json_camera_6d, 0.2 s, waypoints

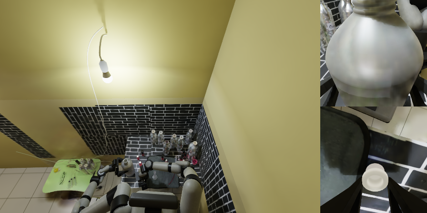R -146 608 1145, -1 70 71, -95 21 -22, 33. L -274 486 1110, 96 -3 29, 22 70 -68, 86. Camera 1279, 1 -70 -72
{"right": {"position": [-0.146, 0.608, 1.145], "rotation": [0.300, 0.682, -0.668, -0.954, 0.208, -0.215], "gripper": 0.033}, "left": {"position": [-0.274, 0.486, 1.110], "rotation": [0.180, -0.715, -0.676, 0.224, 0.698, -0.680], "gripper": 0.086}}

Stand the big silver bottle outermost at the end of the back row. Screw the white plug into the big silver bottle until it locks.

{"right": {"position": [-0.145, 0.599, 1.138], "rotation": [0.299, 0.682, -0.668, -0.954, 0.208, -0.215], "gripper": 0.027}, "left": {"position": [-0.272, 0.481, 1.105], "rotation": [0.172, -0.713, -0.680, 0.215, 0.700, -0.681], "gripper": 0.060}}
